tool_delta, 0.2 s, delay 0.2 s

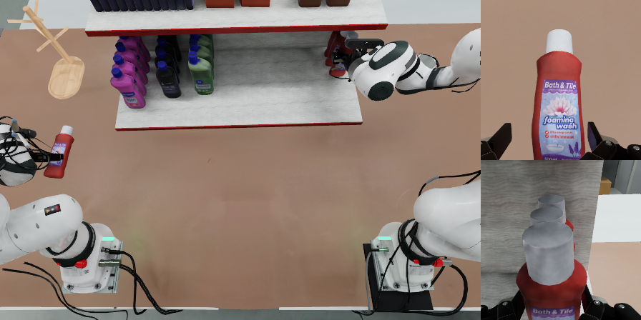R 407 892 802, -1 49 87, 100 0 1, 65. L -717 1005 407, 13 91 39, 99 -11 -6, 88. Camera 1044, 0 93 36, 100 0 0

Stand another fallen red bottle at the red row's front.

R497496509501501499460 L500506516499499500501
